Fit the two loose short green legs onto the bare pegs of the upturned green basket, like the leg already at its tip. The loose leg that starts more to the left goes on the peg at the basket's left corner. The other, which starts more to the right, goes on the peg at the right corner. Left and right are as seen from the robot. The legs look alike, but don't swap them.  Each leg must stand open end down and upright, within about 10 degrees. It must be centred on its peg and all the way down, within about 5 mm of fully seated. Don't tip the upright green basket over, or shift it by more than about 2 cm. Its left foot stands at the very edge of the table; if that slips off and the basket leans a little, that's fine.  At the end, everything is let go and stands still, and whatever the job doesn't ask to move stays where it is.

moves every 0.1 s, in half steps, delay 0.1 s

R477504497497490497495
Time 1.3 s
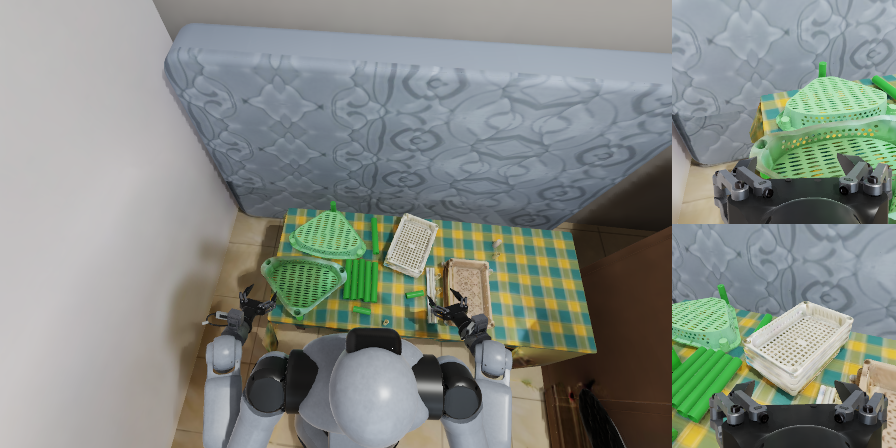C564 R586793328476555580596503527090e586753181 L429792333522557579596501472090e424747183

R456508493495480495495
R434516489492470493491
R430524486492468491494e583462515
R451516490494478493500e566464511
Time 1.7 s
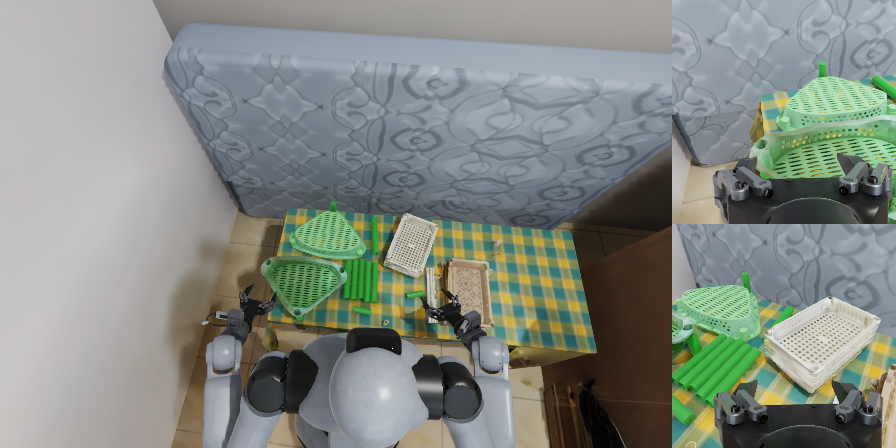C564 R576796326466560573590500543082e594751183 L429792333522557579596501472090e424747183

R450522488494478493494
R440528488494472491494
R451520492495478495495
R453522492495478495493e566482539
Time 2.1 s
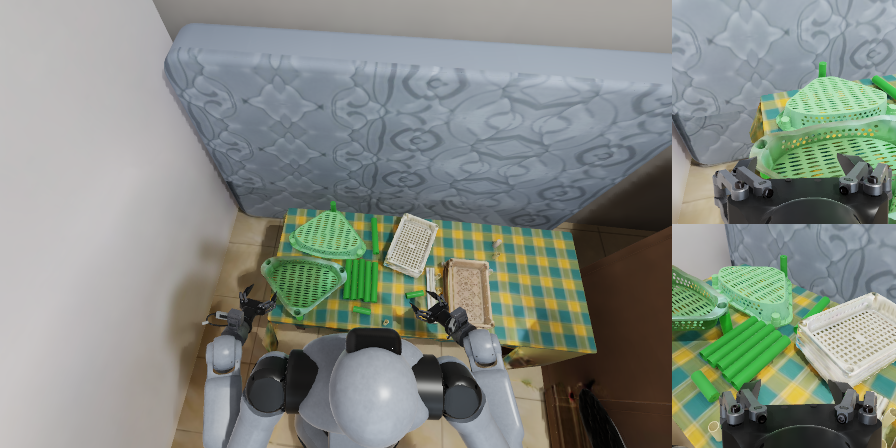C564 R566800324458564564582497557076e607746188 L429792333522557579596501472090e424747183

R445534489492472491495e582478556
R455528489493478495500
R458528493495478495494
R449536490494472491494
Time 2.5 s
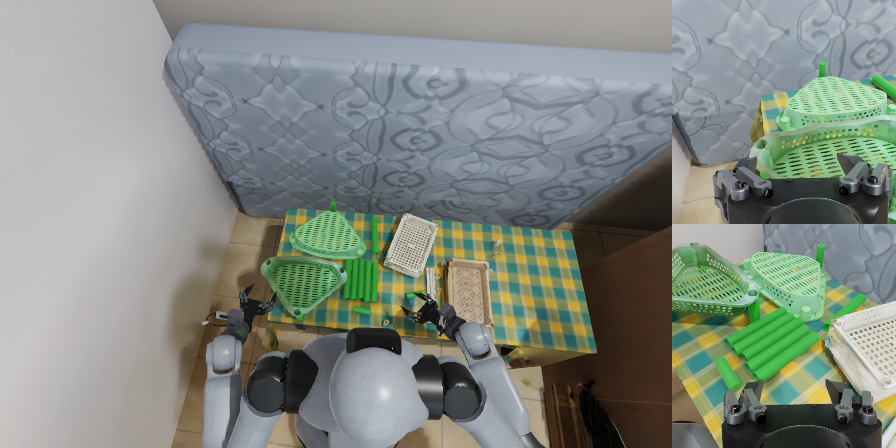C564 R557805322451569554572496570070e619744197 L429792333522557579596501472090e424747183

R459528492494478493500e558488563
R459530490492478493494e558488571
R448540489492472491494
R462530494495478495500
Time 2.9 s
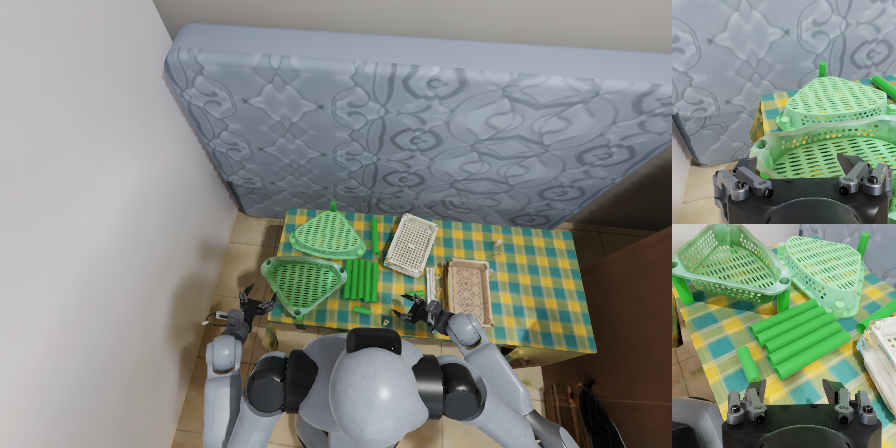C564 R547812320446574541557496582062e629744211 L429792333522557579596501472090e424747183

R462532494495478495494
R453544492494472491495e533512595
R464534493494478493500e527506578
R474532495494482493494
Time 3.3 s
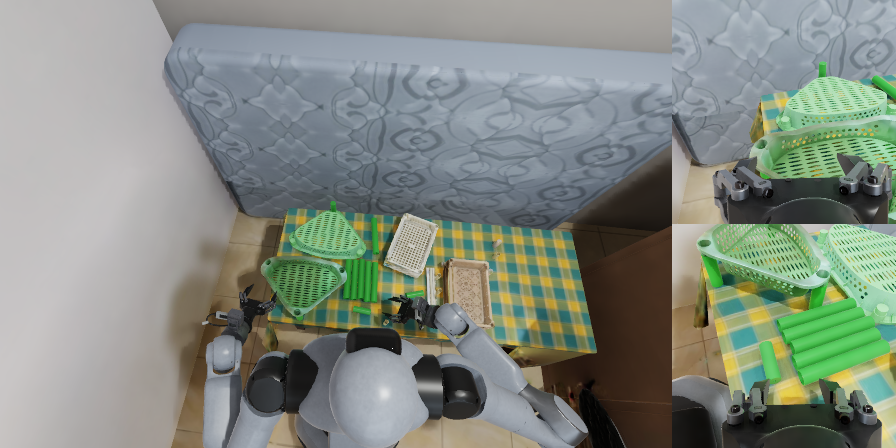C564 R539818319444577529543497590057e634747227 L429792333522557579596501472090e424747183

R472534496494480493494
R469532496495480495500
R477524499497486497500
R484522501497490497494
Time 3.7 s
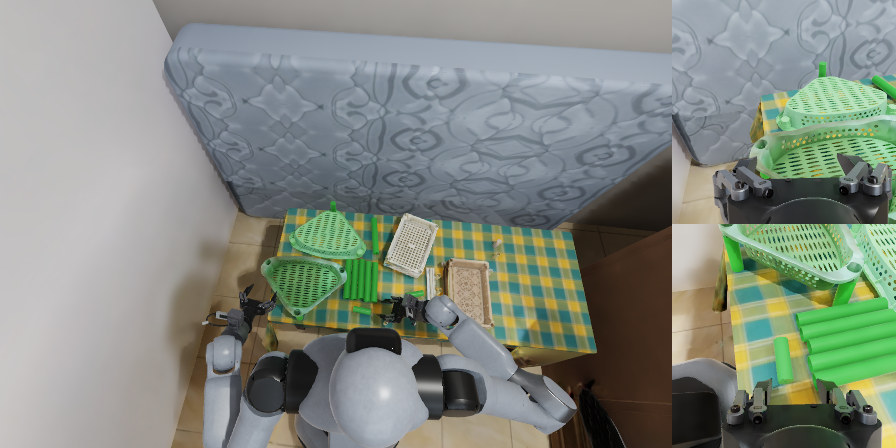C564 R534824318444580520531499595051e634751236 L429792333522557579596501472090e424747183

R488522501497492497495
R490518500498492498500e500506529
R491516498498494498500e503502526
R496514501499494496500
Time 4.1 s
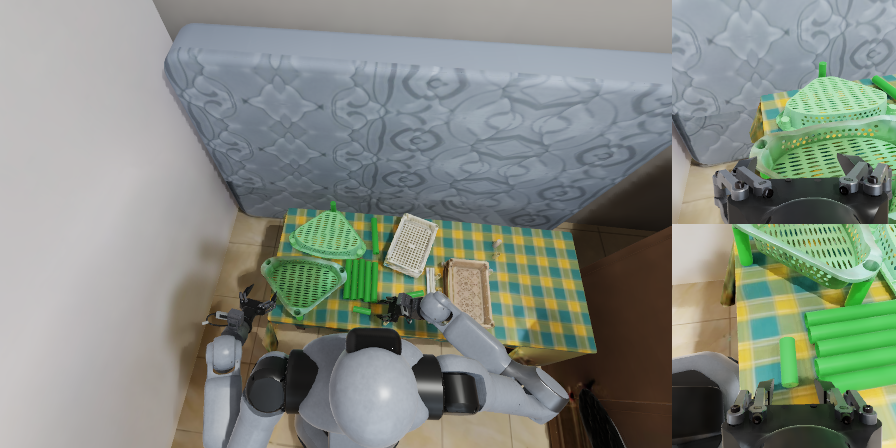C564 R531827318444581515526500597047e634754241 L429792333522557579596501472090e424747183

R496514501499494496500
R494512499498494498500
R494512499498494498500
R496508501
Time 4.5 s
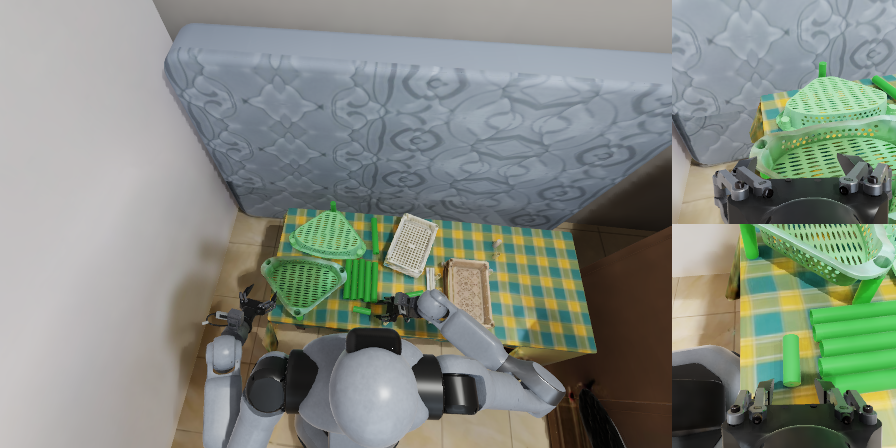C564 R531830318445583512522500598047e633755244 L429792333522557579596501472090e424747183

R496504501
hold
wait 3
R484526501
R468550505
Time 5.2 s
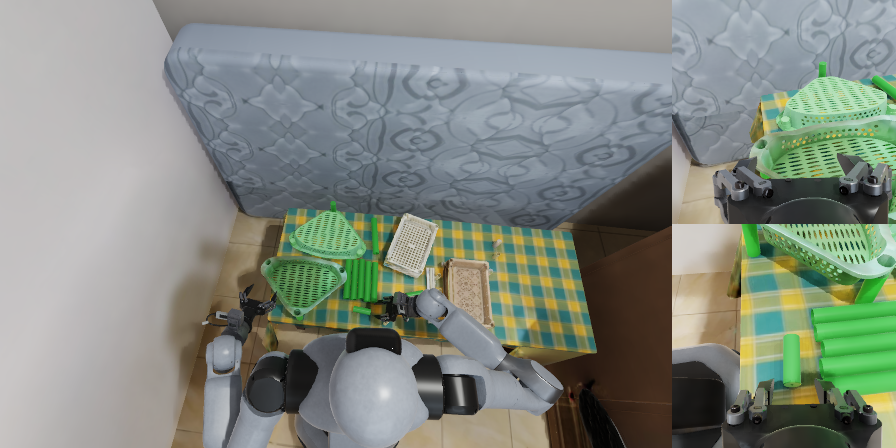C564 R530832318445583512521500598047e632757246 L429792333522557579596501472090e424747183

R472546502
R478536505
R479538507
R478530503
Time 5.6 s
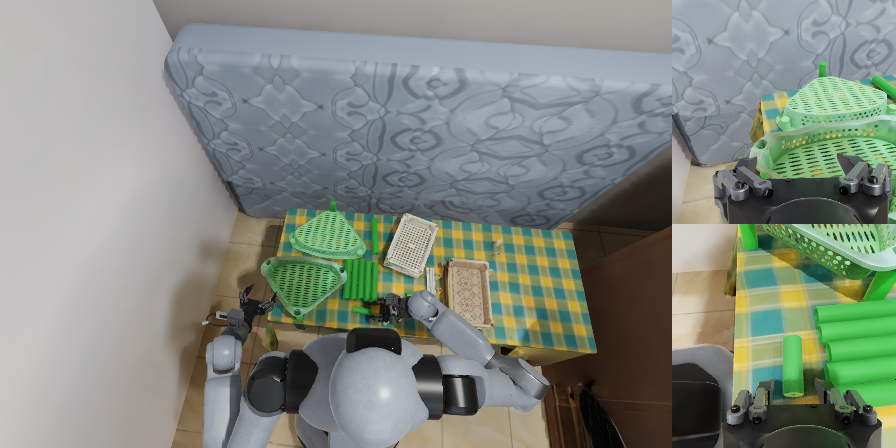C564 R524840319445583512521500598047e627763247 L429792333522557579596501472090e424747183

R488520503
R495510505
R498506502
R500502500500500502460
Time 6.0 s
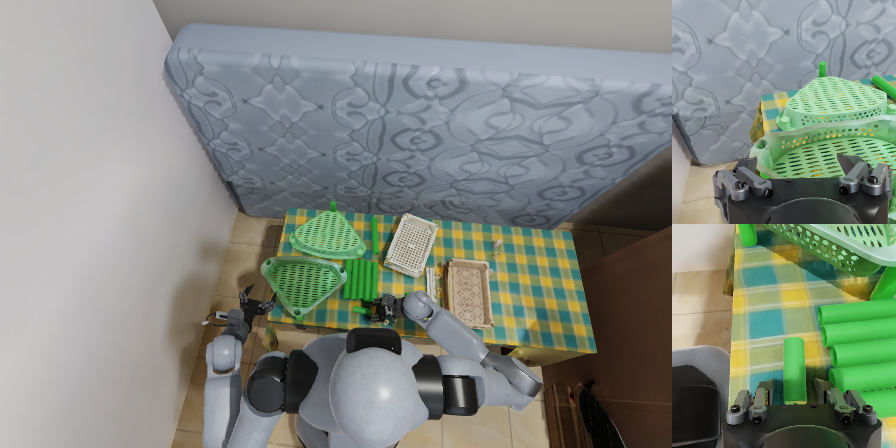C564 R522843319445583512521500598047e625766248 L429792333522557579596501472090e424747183

R500500500500500502460
R502502500500502500464
R502502502500502500472
R504500501500502500472
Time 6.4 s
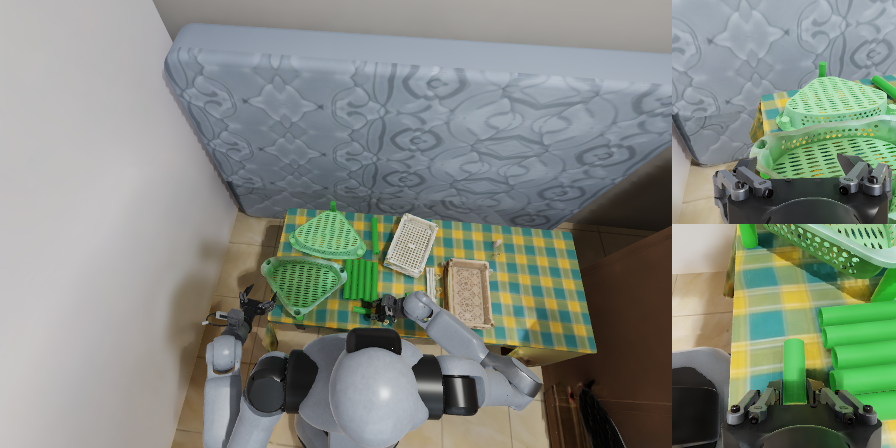C564 R522843319444582512521500598029e625765248 L429792333522557579596501472090e424747183

R504500501500500500472
R502476502
R504452501
R501414504
R501392504
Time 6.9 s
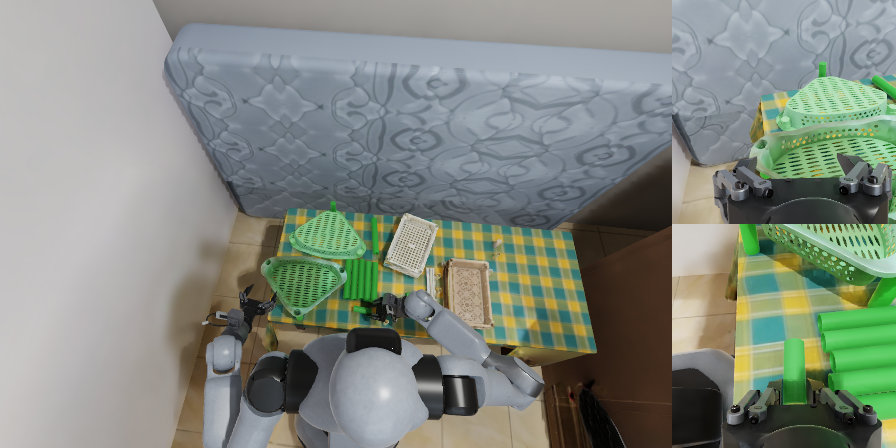C564 R522835319445583511521501598029e628762249 L429792333522557579596501472090e424747183

R499426506
R503476505e517476515
R503502493e498504492
Re492514483
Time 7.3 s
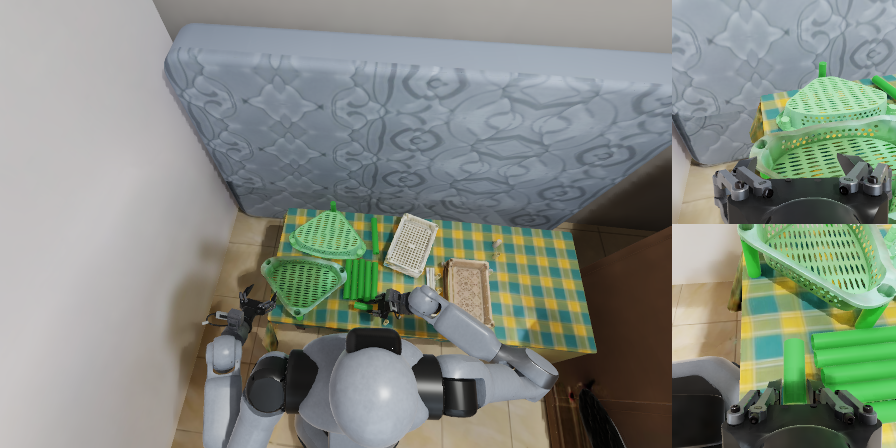C564 R522826320443582512521500598029e633756254 L429792333522557579596501472090e424747183

Re492514483
Re492514483
R491488506506492501490
R483478516514482499490
R473470528520474500490
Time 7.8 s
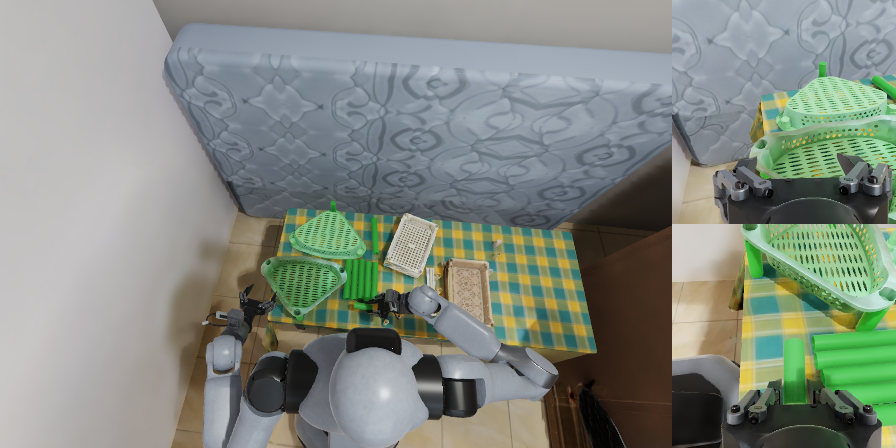C564 R521824321443581512515495599029e632756256 L429792333522557579596501472090e424747183

R466468532522470499490
R464470534524470499490
R465470536524470499490
R465474536524470499490
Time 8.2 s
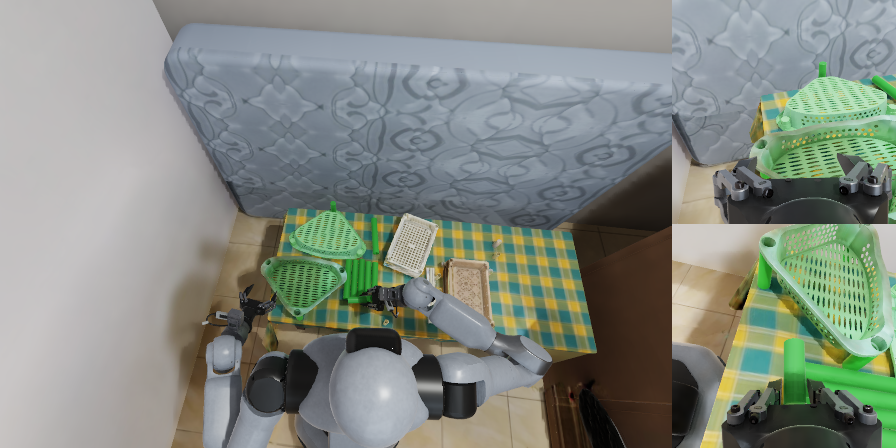C564 R514818327441580513493479597029e631757265 L429792333522557579596501472090e424747183

R463476539526472498490
R463478537524472499490
R462478535524470499490
R466480540526472498490
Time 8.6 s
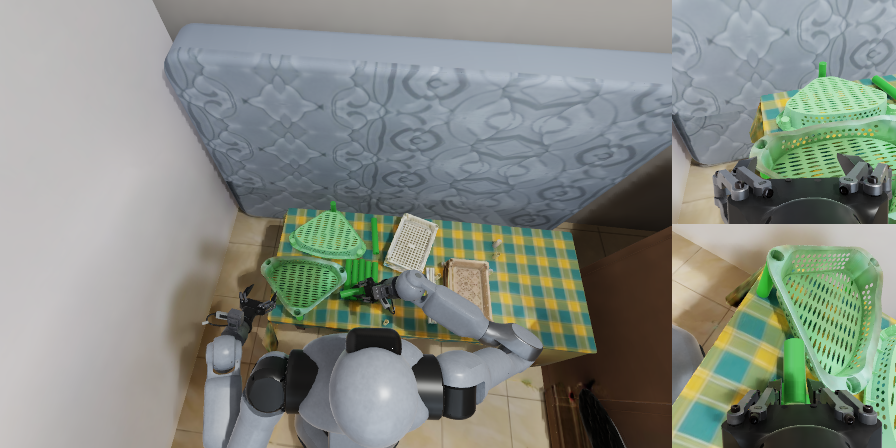C564 R507813335439577515473461588029e627758274 L429792333522557579596501472090e424747183

R465480538526472498490
R463482539526472497490
R461484539526472497490
R461484539526472497490
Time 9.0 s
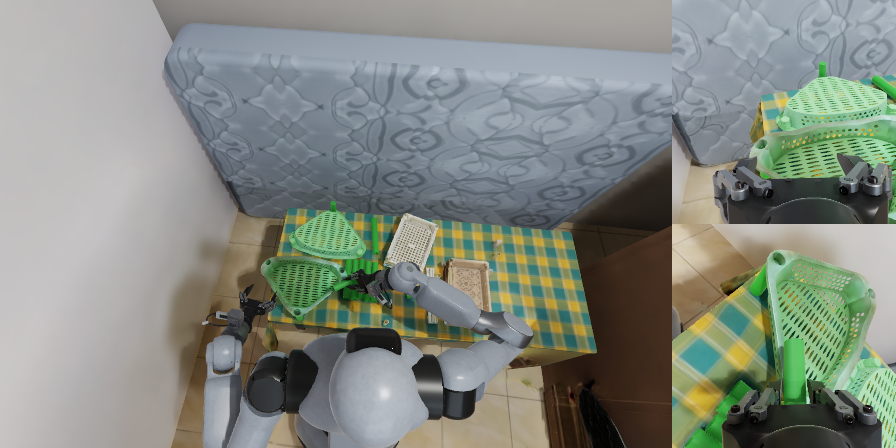C564 R499809342436575517455446571029e623759283 L429792333522557579596501472090e424747183

R463486539526472497490
R463486539526474497490e471508535
R464488540526474497490e470508533
R462486541526474498490
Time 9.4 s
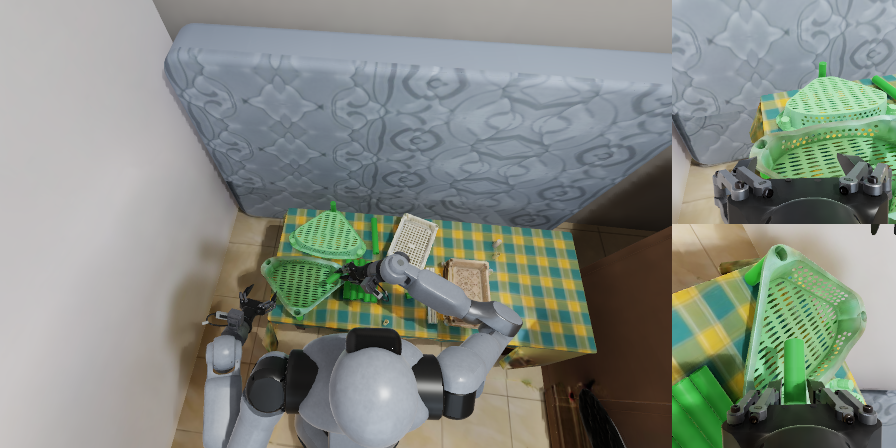C564 R491806349435574518441436550029e617759291 L429792333522557579596501472090e424747183

R462486543528474496490
R461490539528474496490
R459490539528474496490
R464494540528476496490
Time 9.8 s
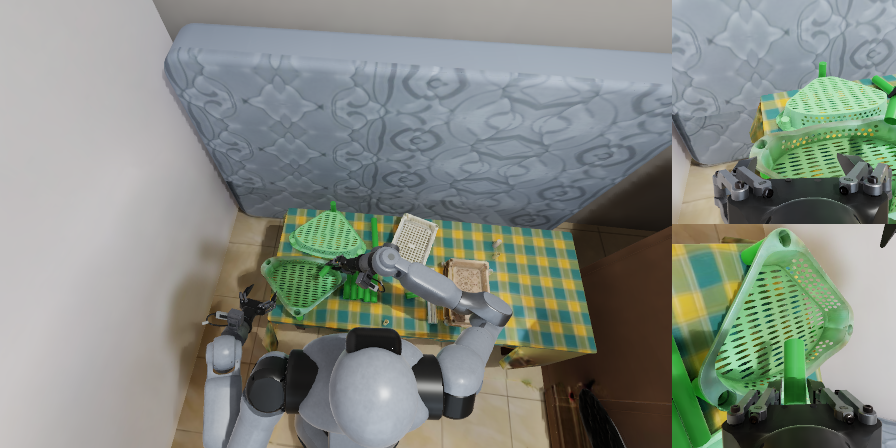C564 R483803359433571521432429520029e611758300 L429792333522557579596501472090e424747183

R462492541528474496490
R462494541527474494490
R462494541528476496490
R461496539528476496490
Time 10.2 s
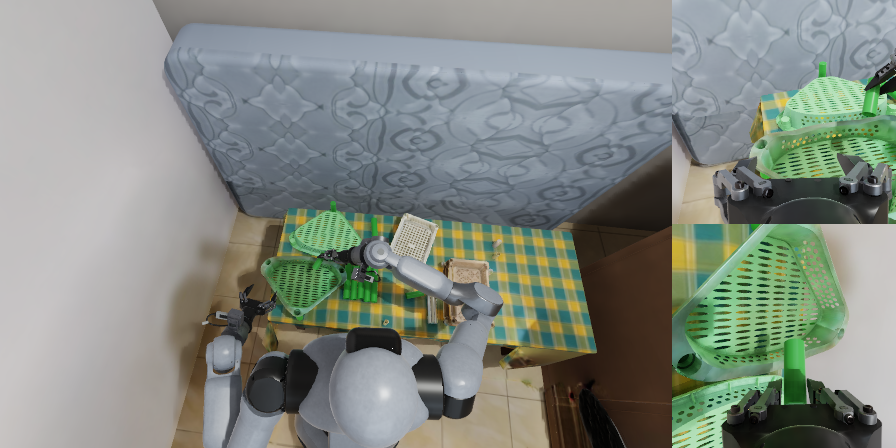C564 R475801366431568523429430495029e606757306 L429792333522557579596501472090e424747183

R464498540527476494490
R462496541527476494490
R462498541529476494490
R462502541529476494490
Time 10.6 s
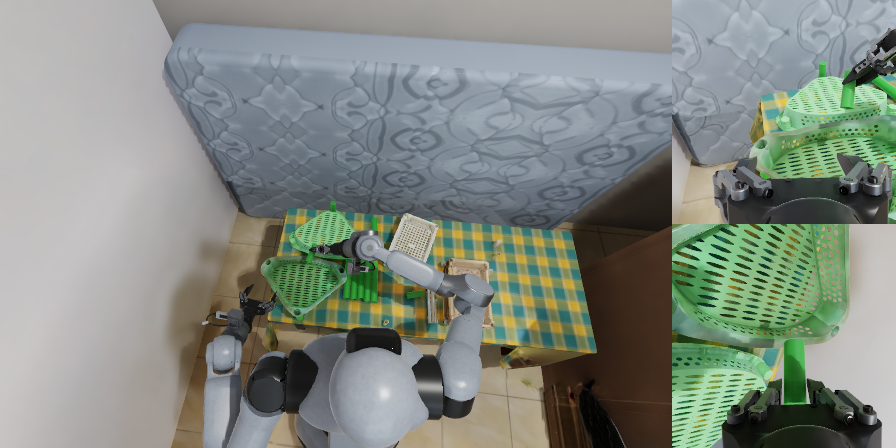C564 R468800374429566525430437468029e599755312 L429792333522557579596501472090e424747183

R461502539527478494490
R464504540529478494490
R464504540529476494490e472458541
R464508540529478494490e470450543
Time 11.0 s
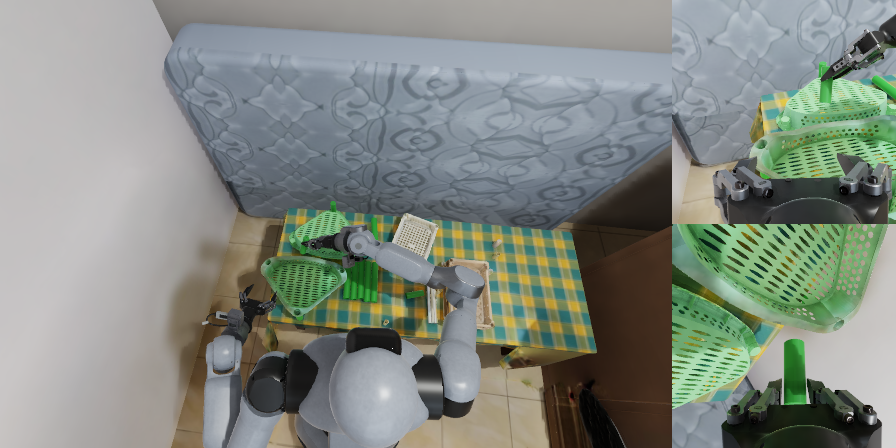C564 R458800383427563527436450441029e592749320 L429792333522557579596501472090e424747183

R467510546531480491490
R466514540529478492490
R464514540529478494490
R468520544531480491490
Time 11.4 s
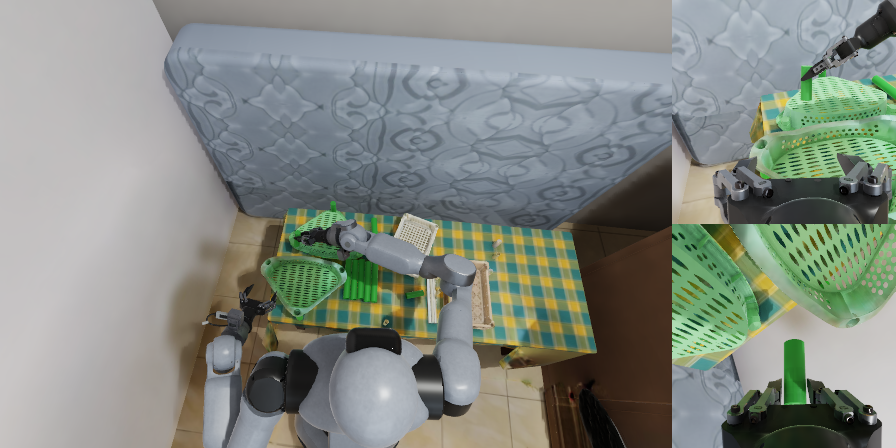C564 R451802390425560528444466424029e586743326 L429792333522557579596501472090e424747183

R468524540531480491490e454472526
R469530537531480491490
R475536536531480491490
R490528522517488494490
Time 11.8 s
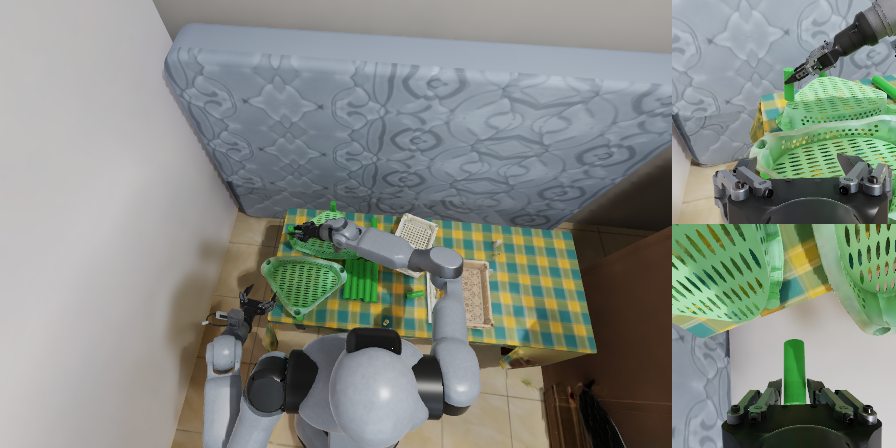C564 R444807397423557530456488411029e578740329 L429792333522557579596501472090e424747183

R499528515515492495490
R497530513520488496490
R495530503513490495490
R501528504505498497490
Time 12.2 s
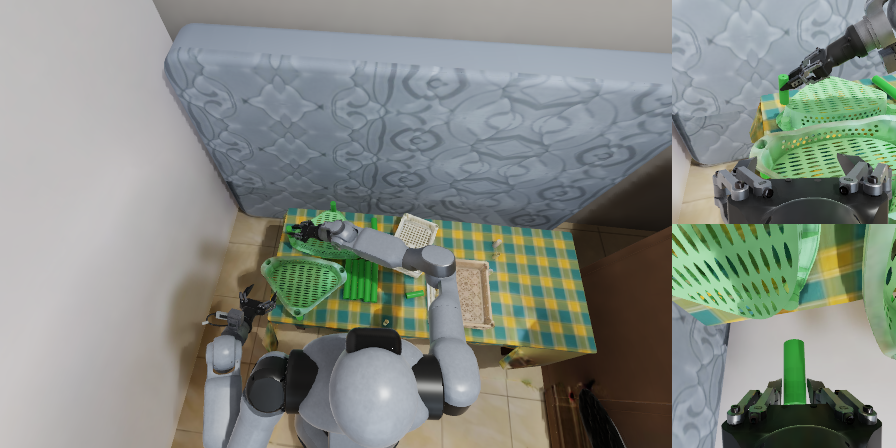C564 R443812399423556531462499407029e574740330 L429792333522557579596501472090e424747183

R500524502
R502524498
R502520498
R500516500e496518493
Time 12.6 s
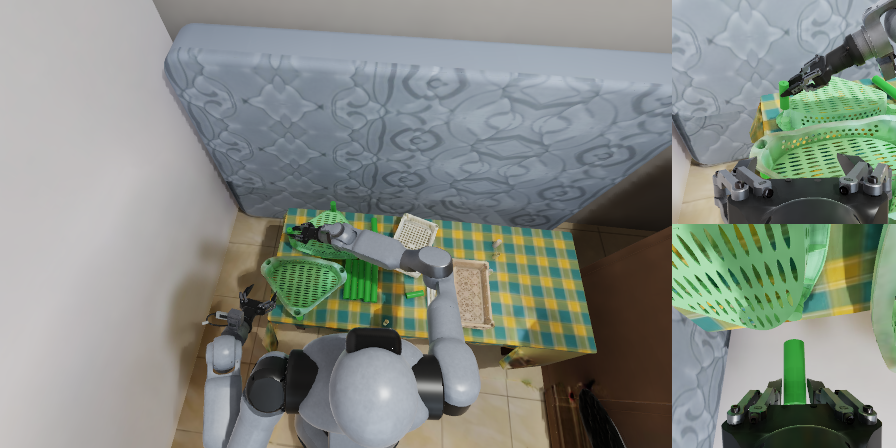C564 R443815399423556532462500408029e572742330 L429792333522557579596501472090e424747183

R500516498e494520491
R500514500
R500512500
R498506500
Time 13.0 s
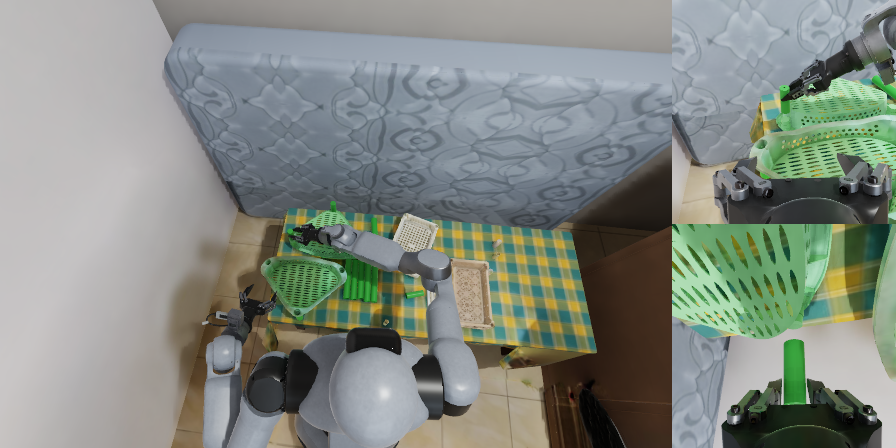C564 R443818399423556532462500408029e572744329 L429792333522557579596501472090e424747183

hold
hold
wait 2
R500514498
R500524498
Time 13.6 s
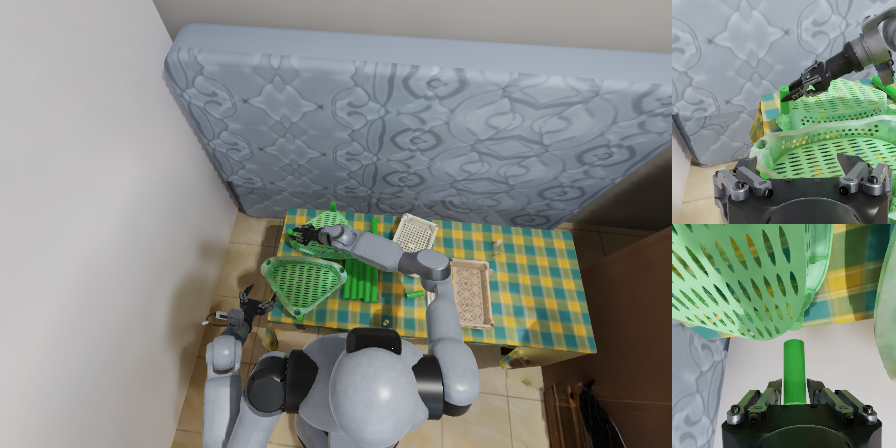C564 R443819399423556532462500408029e571745328 L429792333522557579596501472090e424747183

R502522498
R502516500
R500514500
R500514498
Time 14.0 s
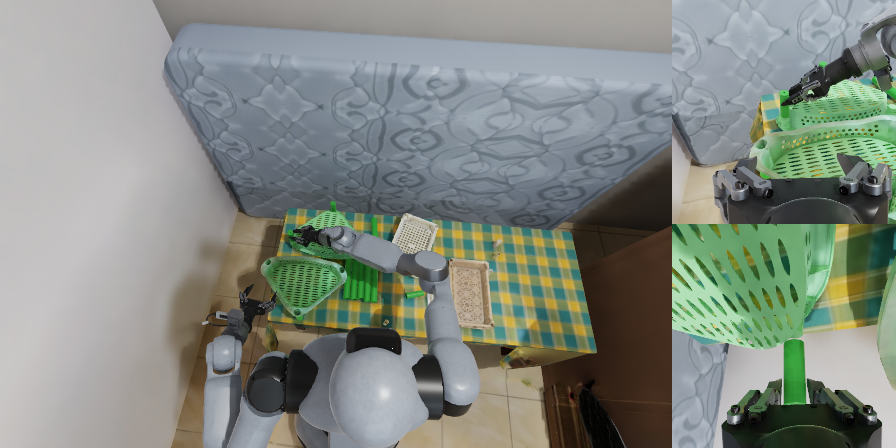C564 R443822399423556532462500408029e570746328 L429792333522557579596501472090e424747183

R502512498
R502512500
R502514500
R500514500
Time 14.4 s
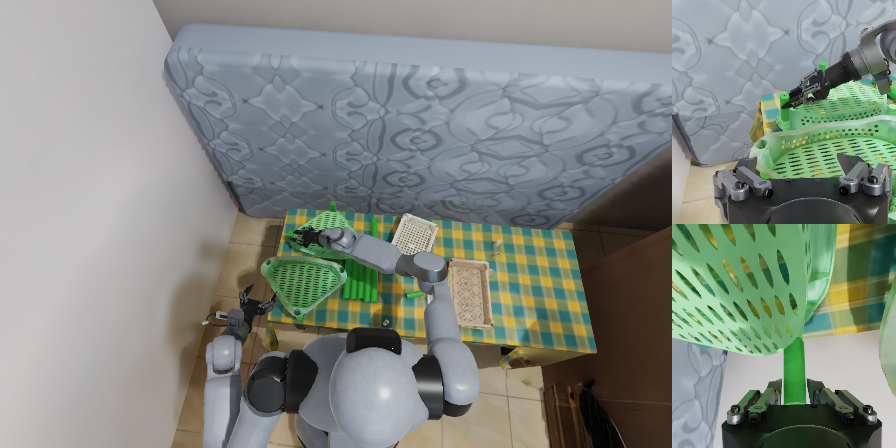C564 R443824399423556532462500408029e569748327 L429792333522557579596501472090e424747183

R500512500e494516493
R500512500e496516493
R500506500
hold
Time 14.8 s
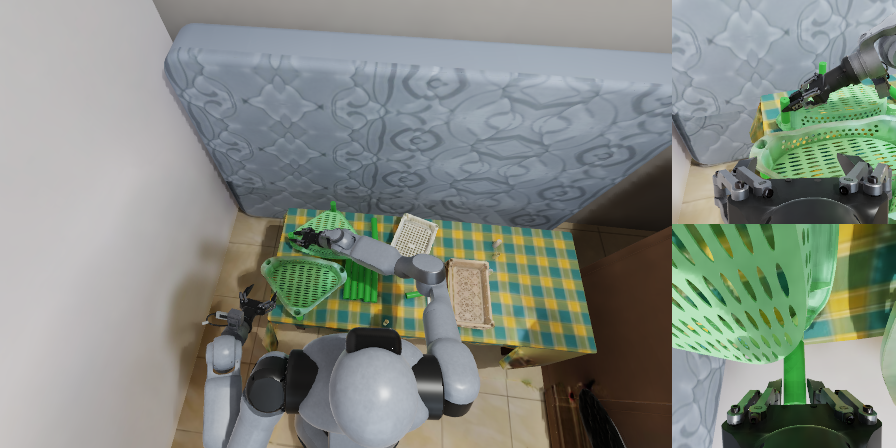C564 R443827399423556531462500407029e568749326 L429792333522557579596501472090e424747183

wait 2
R500502500
R500506500
R500508500
R500508500
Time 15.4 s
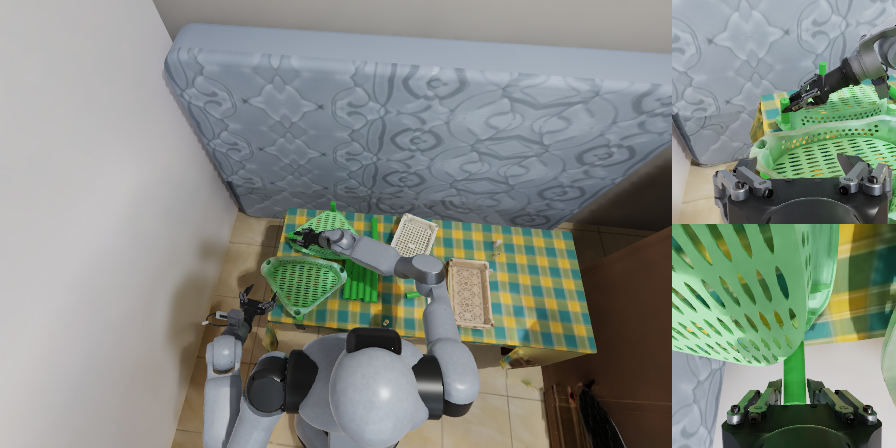C564 R443827399423556532462500408029e568750326 L429792333522557579596501472090e424747183

R500504500
hold
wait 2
R500502500500498500514
R500502500500498500512
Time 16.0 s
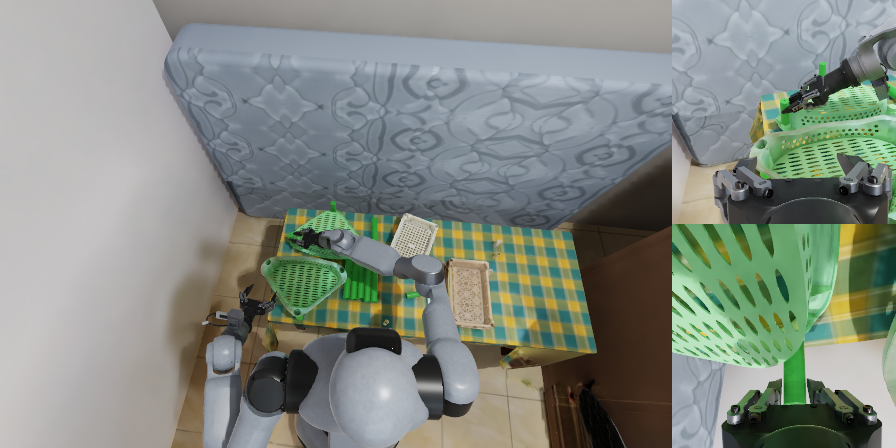C564 R442828399423556531462500407029e568750326 L429792333522557579596501472090e424747183

R502502502500500500510
hold
hold
hold
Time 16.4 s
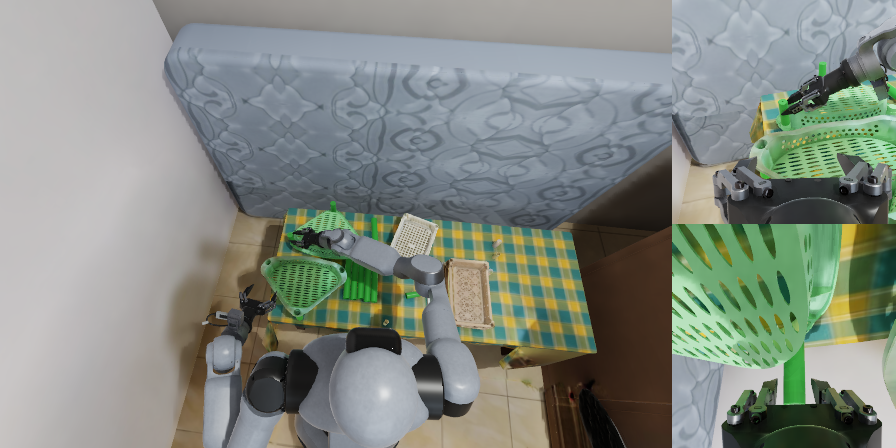C564 R443828399423556531462500407039e569749326 L429792333522557579596501472090e424747183

hold
R513486495
R525472491
R539434490
R542402485
R530378487
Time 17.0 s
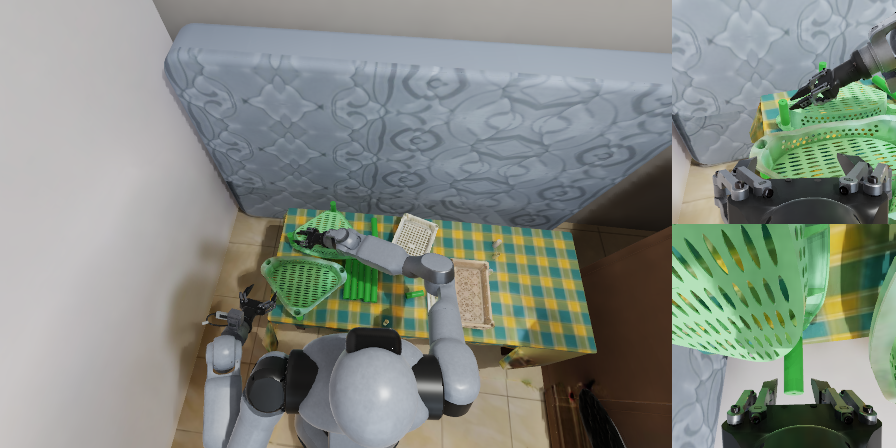C564 R450818397424557531462500408039e578745327 L429792333522557579596501472090e424747183

R516374486
R503418493
R500466498
hold
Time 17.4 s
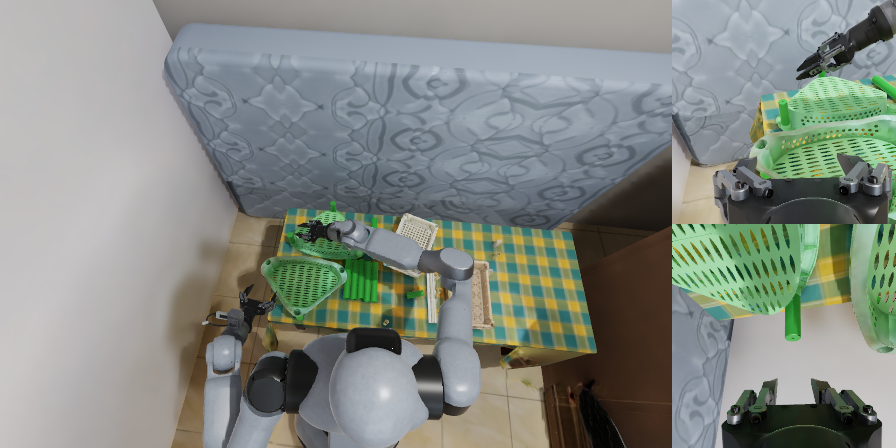C564 R452802395423556531463500407039e586739328 L429792333522557579596501472090e424747183

hold
hold
hold
hold
hold
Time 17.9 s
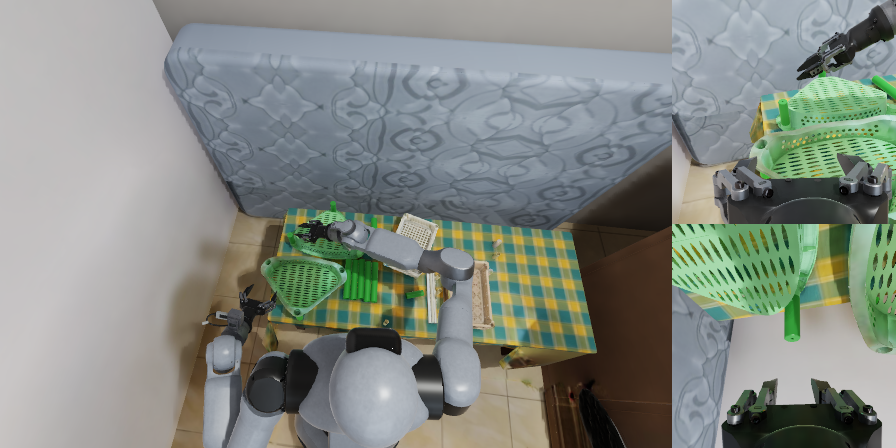C564 R452802395423556531462500407039e588739327 L429792333522557579596501472090e424747183

hold
R521500491492508502500
R541500483486518503500
R558500473480524504500
R558498465479524507500
R538496476487516505500
